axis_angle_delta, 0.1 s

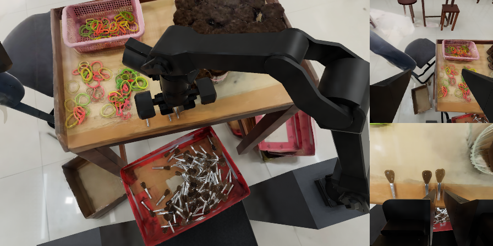R 295 -3 17, -1 1 -100, -1 -100 -1, 13. L 355 312 289, 76 1 -65, 2 -100 1, 85. Camera 51 42 577, 34 -9 -94, -27 -96 0

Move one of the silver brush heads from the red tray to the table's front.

right position: 0.0 0.0 1.0; rotation: -0.75 -0.35 0.56 0.1; gripper: 1.4
left position: 0.0 0.0 0.0; rotation: 0.46 -0.21 -0.86 0.1; gripper: 8.6
